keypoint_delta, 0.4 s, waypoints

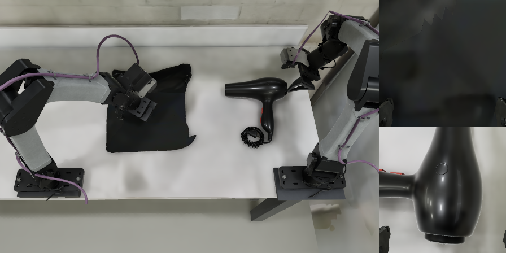R 341 830 550, -56 82 -8, -3 7 100, 88. L -149 911 482, 19 94 30, 85 0 -53, 80. Camera 942, 2 91 41, 100 -2 0

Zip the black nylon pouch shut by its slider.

R443483510484494519484482501 L500469477502502499492500500
